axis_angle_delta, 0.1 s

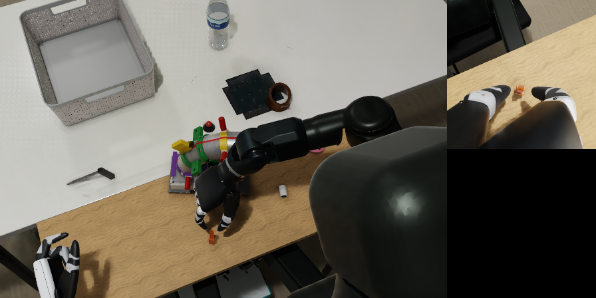R 333 74 79, -47 27 -84, 43 90 4, 23, tips -21 52 217, -14 92 210, -21 60 145, -42 70 137, -64 81 133. L 361 343 249, 43 -60 67, 86 50 -11, 18, tips 24 99 183, 18 138 181, 26 99 132, 45 106 120, 66 117 112. Camera -4 184 1107, 44 -18 -88, -38 -93 0

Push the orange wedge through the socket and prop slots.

right position: -0.3 0.2 -1.2; rotation: -0.61 0.34 0.72 0.7; gripper: 2.0; thumb: 0.0 0.0 0.0; index: 0.0 0.0 0.0
left position: 0.0 0.0 0.0; rotation: -0.77 -0.02 0.63 0.1; gripper: 2.5; index: 0.0 -0.1 0.0
